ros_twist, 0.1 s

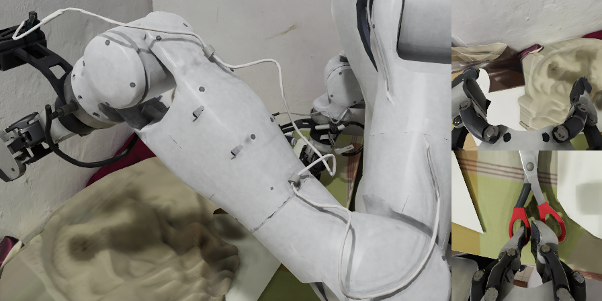R 180 -136 28, 26 10 -96, 26 -97 -3, 6. L 456 350 327, 77 -21 -61, -26 -96 -1, 120. Camera 29 880 670, 27 -83 -49, -95 -31 0

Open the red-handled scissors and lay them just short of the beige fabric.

right_twist: {linear: {x: 0.048, y: -0.041, z: -0.006}, angular: {x: -0.08, y: 0.05, z: 0.06}}
right_gripper: {position: 0.000}
left_twist: {linear: {x: 0.000, y: 0.000, z: 0.000}, angular: {x: 0.00, y: 0.00, z: 0.00}}
left_gripper: {position: 0.120}
